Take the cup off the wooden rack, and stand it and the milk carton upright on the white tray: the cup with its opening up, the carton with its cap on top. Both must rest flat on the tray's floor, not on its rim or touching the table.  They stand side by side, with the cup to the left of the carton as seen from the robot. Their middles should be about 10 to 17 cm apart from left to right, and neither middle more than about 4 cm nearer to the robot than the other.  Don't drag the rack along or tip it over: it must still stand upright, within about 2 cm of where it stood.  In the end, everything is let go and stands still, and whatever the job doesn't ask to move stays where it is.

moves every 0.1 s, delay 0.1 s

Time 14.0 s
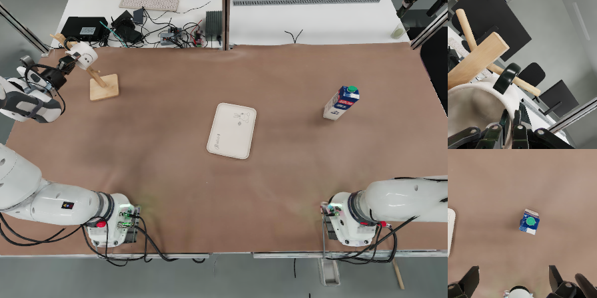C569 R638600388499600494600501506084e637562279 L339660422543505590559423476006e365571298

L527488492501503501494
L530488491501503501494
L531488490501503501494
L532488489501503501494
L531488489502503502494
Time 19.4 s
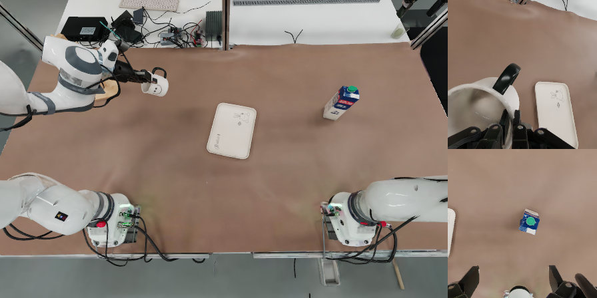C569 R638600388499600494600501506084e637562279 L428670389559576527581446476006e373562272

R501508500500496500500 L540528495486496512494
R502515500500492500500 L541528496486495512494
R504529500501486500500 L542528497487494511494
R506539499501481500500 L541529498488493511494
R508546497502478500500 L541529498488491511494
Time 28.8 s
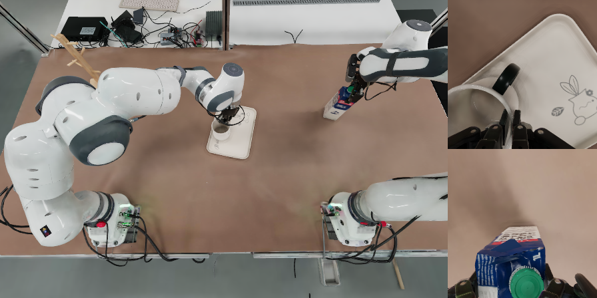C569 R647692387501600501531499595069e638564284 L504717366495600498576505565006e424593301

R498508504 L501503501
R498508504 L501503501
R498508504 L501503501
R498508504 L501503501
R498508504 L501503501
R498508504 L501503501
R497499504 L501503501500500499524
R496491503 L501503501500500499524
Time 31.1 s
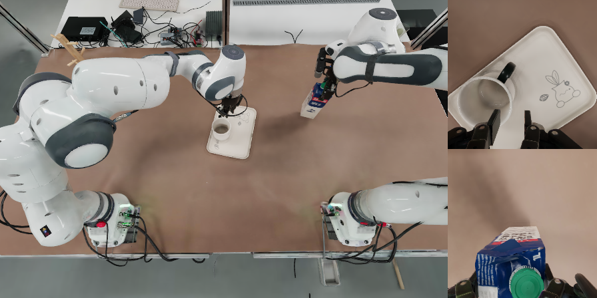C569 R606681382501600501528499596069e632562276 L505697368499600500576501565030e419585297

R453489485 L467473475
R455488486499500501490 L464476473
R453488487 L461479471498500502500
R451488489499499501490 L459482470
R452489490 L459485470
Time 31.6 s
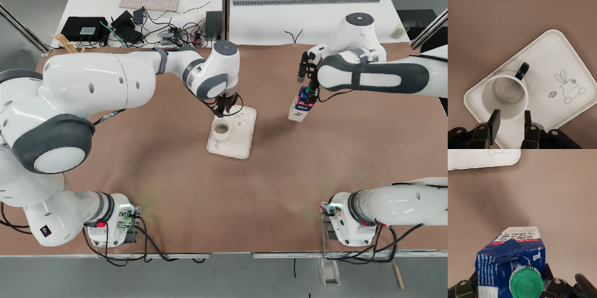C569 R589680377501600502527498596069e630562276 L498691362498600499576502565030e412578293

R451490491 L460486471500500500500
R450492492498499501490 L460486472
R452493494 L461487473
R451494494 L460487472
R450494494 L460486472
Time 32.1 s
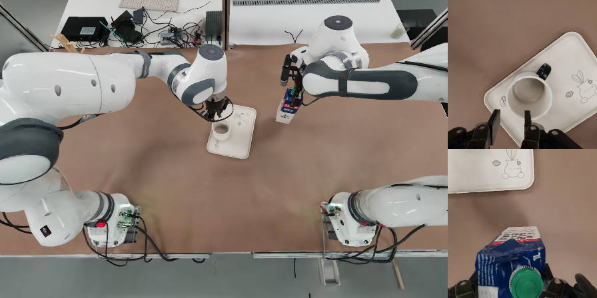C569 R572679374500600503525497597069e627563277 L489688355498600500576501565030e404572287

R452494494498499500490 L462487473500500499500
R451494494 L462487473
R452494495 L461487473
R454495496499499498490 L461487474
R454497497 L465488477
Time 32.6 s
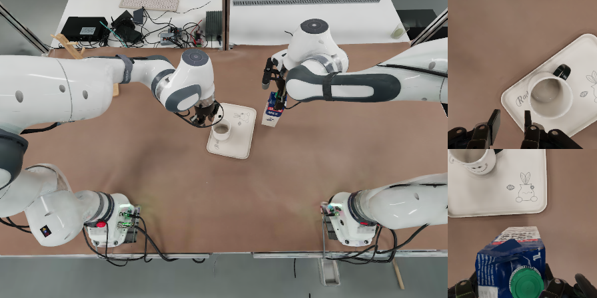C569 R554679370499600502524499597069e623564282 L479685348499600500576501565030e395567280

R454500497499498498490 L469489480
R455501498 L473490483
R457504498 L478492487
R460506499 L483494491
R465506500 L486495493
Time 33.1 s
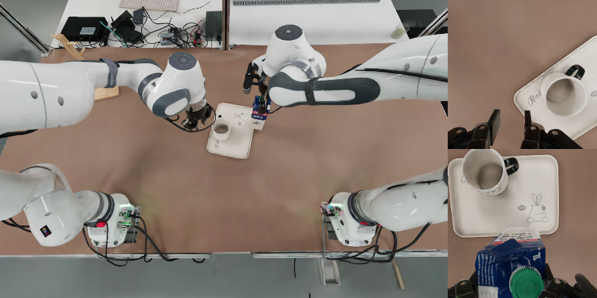C569 R538682366499600501523499597069e618567288 L474683343500600500576500565030e390564276

R470504501 L488496495
R478501503 L489496495
R482499504 L489495496
R486498504 L489495496
R487498504 L489495496
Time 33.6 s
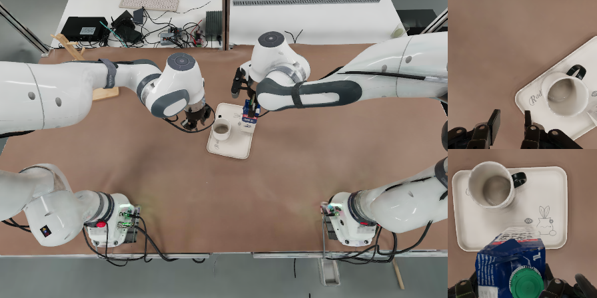C569 R530686365499600500523500597069e614570293 L473683343500600500576500565030e389564276

R488497503 L489495496
R488497503 L489495496
R488497503 L489495495
R488497503 L491496495
R490497503 L494497496
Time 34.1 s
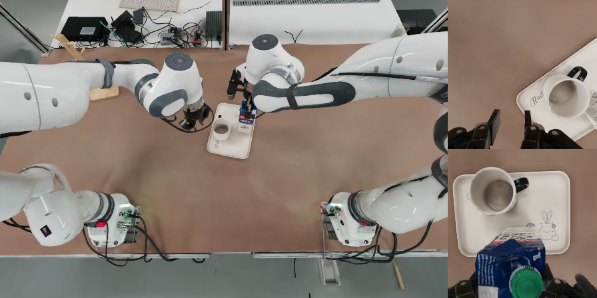C569 R527687365499600500523500597069e613571295 L472683343500600500576500566030e388564275

R493496504 L497498496
R496494505 L498499497
R497493505 L499500498
R497492505 L499500498
R498492505 L499500498
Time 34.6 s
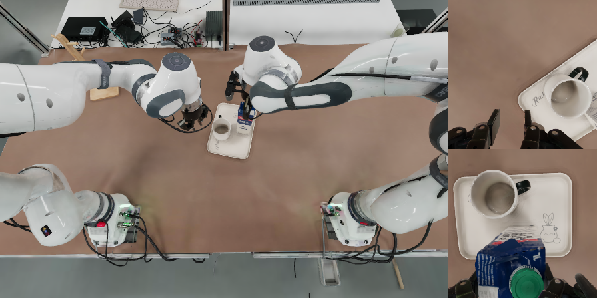C569 R525688364499600500523500597069e612572296 L471682343500600500575500566030e387564274

R498493505 L499500498
R498493505 L499500498
R498493505 L499500498
R498493505
R498493505
R498494503
R499496502
R500498501
hold
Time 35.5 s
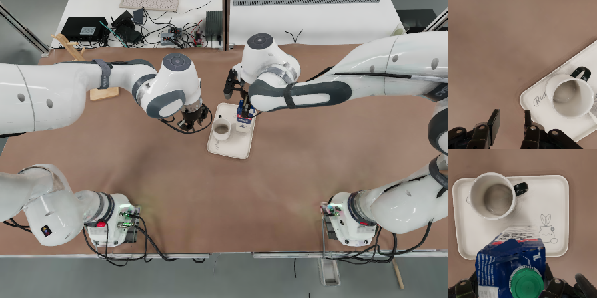C569 R525686365500600501523499597069e612572296 L470683342499600500576501565030e387564274

hold
hold
hold
hold
hold
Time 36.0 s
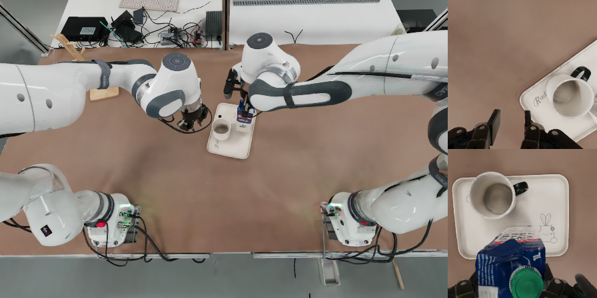C569 R525686365500600501523499597069e612572296 L470682342499600500576501565030e387563274

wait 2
R500503500
R500507500
R500510500
R499512500500499500490
R499511500
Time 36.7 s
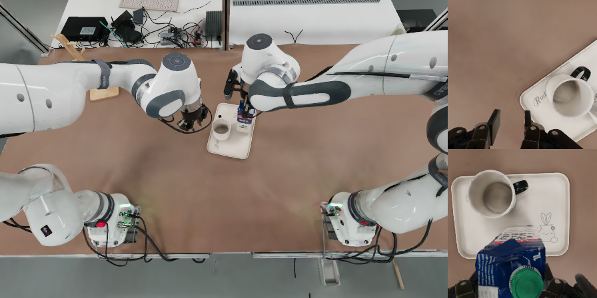C569 R525688365501600500522500597069e611573297 L470682342499600500576501565030e387563274

R498511501
R497510501
R497508501
R497507501
R498505501
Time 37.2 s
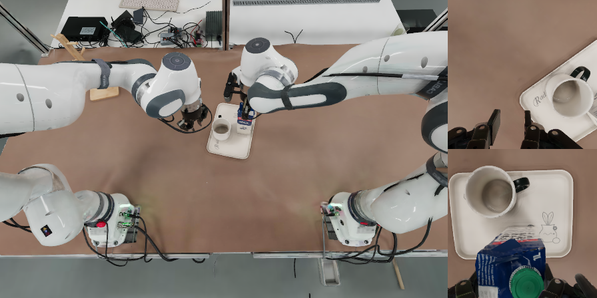C569 R525691365502600499522500598069e611574298 L470682342499600500576501565030e387563274

R498503501
R498502501
R498502501
R498502501
R498502501
R500502499
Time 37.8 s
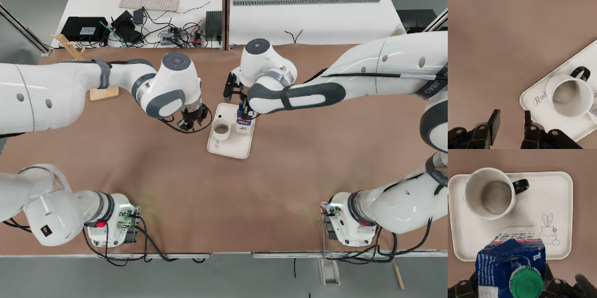C569 R524692366501600500522500598069e611574299 L470682342499600500576501565030e387563274

R502502498
R502501498
R502502498
R502502498
R502502498
R502502498
R502502498
R502502498
R502502498501500500516
R502502498501500500516
R503501498501500500516
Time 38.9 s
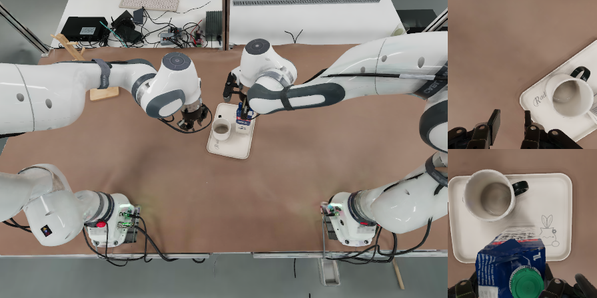C569 R524692366500600501522499598070e610574299 L470682342499600500576501565030e387563274

R503501498500500500512
R503499499
R503497500
R503497500
R503497500
R503497500
R503497500
R503497500
R502489500
R502481499
R502467499
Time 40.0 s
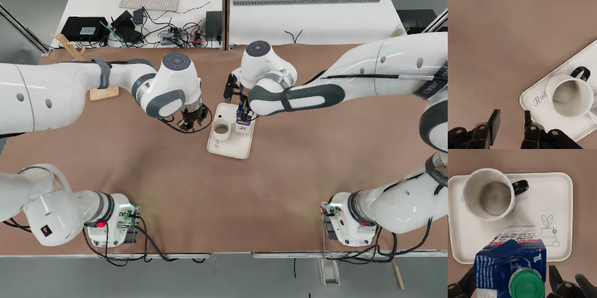C569 R524693366500600501522499598084e611574298 L470682342499600500576501565030e387563274

R502456498
R501448497
R500445496
R498446493497499500500
R496447492496499501500
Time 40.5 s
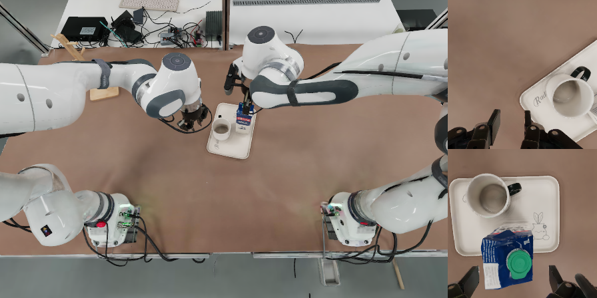C569 R526677368502600505523495597084e613570293 L470682342499600500576501565030e387564274

R495449491495498501500
R494450491495498502500
R495464492495498502500
R495477492495498502500
R495489492495498502500
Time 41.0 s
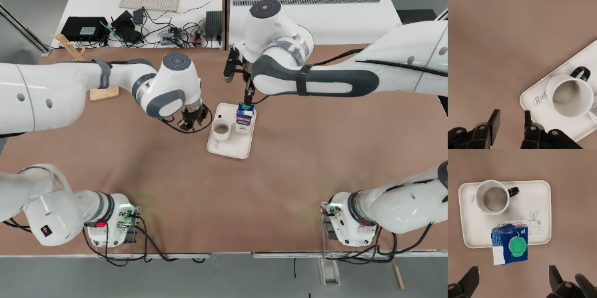C569 R526663368503600506523494597084e615568289 L470682342499600500576501565030e387564274

R495495491494498502500
R495496491494498502500
R495496491494498502500
R494496492494498502500
R494496492494498502500
R495496495496498502500
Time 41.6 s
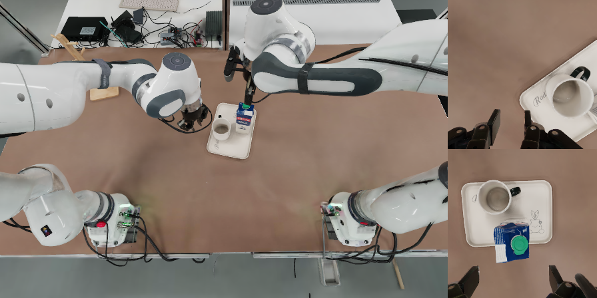C569 R526662367503600504523495597084e615568288 L470682342499600500576501565030e387564274

R495497496496498502500
R495497496496498502500
R495497496496499502500
R495497496497499502500
R496497497497499502500
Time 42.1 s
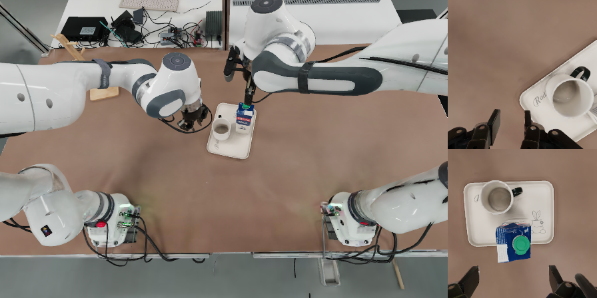C569 R526662366502600504522496597084e615568288 L470682342499600500576501565030e387564274

R496497497497499502500
R496497497497499502500
R496497497497499502500
R496497497497499502500
R496497498497499501500
R498498499
R498499499
R498500499
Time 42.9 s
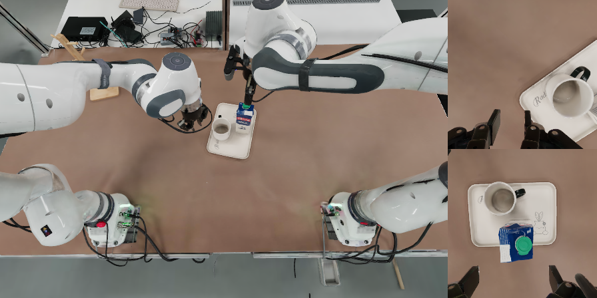C569 R525661366501600502522498598084e616568289 L470682342499600500576501565030e387564274

R498501499
R498501500
R498501500
R498501500
R498501500
R498502500
R498502500
R498502500
R498502501
R498501501
R499501501
hold
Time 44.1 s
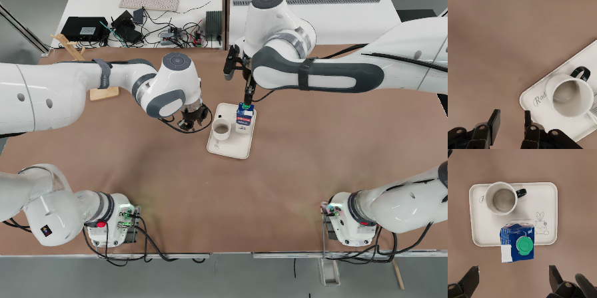C569 R525661365501600501522499598084e615568289 L470682342499600500576501565030e387564274

hold
hold
hold
hold
hold
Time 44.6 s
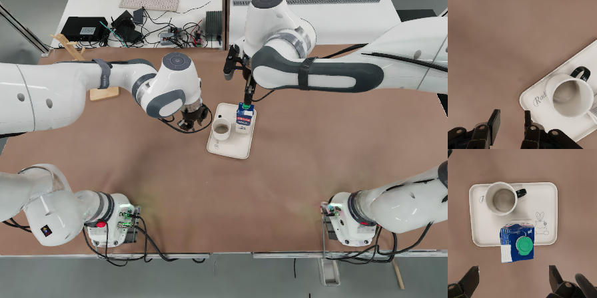C569 R525661365501600501522499598084e615568289 L470682342499600500576501565030e387564274

done
